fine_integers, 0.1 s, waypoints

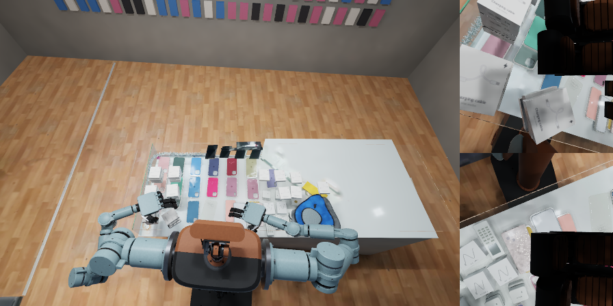R 240 -126 93, -11 -21 -97, -72 -66 22, 143, tips -78 -43 124, -123 -201 95, -100 -216 87, -14 -82 62, 6 -92 53. L 248 348 143, -3 5 -100, 76 -64 -6, 97, tips -76 62 115, -97 171 112, -73 183 109, -12 82 61, 8 92 53. Camera -105 -38 1380, 53 3 -85, 8 -100 1
23993,-12560,9297,26602,-11540,-177,14272,-7797,-4256,12353,-12342,-20087,9476,-9977,-21596,8748,-1416,-8160,6160,555,-9171,5282,24774,34764,14342,-27909,-13012,118,9670,-7622,6191,11531,-9714,17117,11196,-7255,18259,10921,-1203,8214,6083,824,9161,5252

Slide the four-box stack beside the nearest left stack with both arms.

24060,-12615,9228,26604,-11530,-105,14496,-7759,-4325,12333,-12294,-20017,9547,-9928,-21521,8832,-1416,-8164,6168,555,-9170,5280,24258,38394,16910,-27858,-12929,26,10764,-7594,6205,11519,-9993,17677,11002,-7510,18813,10714,-1203,8221,6097,825,9172,5284
